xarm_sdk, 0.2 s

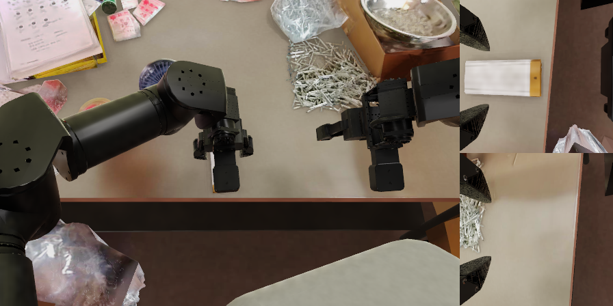R 510 -218 121, 34 0 -94, 0 100 0, 77. L 511 51 54, 14 0 -99, 0 100 0, 77. Camera 135 64 815, 45 -3 -89, -8 -100 0
right.set_servo_cartesian([509.5, -218.4, 121.1, -179.8, 20.1, 179.9])
right.set_gripper_position(712)
left.set_servo_cartesian([510.9, 50.7, 54.2, 180.0, 7.8, 179.7])
left.set_gripper_position(708)

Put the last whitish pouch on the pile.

right.set_servo_cartesian([509.6, -218.6, 121.1, -179.8, 20.1, 179.8])
left.set_servo_cartesian([512.7, 58.8, 55.1, 180.0, 7.7, 181.7])
left.set_gripper_position(712)
